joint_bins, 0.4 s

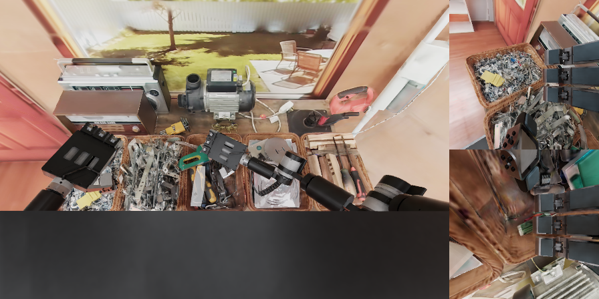R joints 116 -79 -127 -40 -24 -31 6, 440 7 27, 38 -22 -90, -87 -42 -26, 17, tips -106 -71 127, -92 -89 120, -68 -108 122, -47 -128 116. L joints -71 -33 -13 135 -94 88 -68, 281 348 255, -5 38 -92, 94 34 9, 41, tips -112 65 131, -107 111 131, -84 131 131, -61 150 124. Torso joints 109. Base. Head 0 63. Camera 42 0 864, 45 -1 -89, 0 -100 1

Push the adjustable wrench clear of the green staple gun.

129 126 129 132 128 127 123 35 128 128 128 128 128 128 128 128 128 128 128 128 128 128 128 128 128 128 128 90 128 128 128 128 128 128 128 128 128 128 128 128 128 128 128 128 128 128
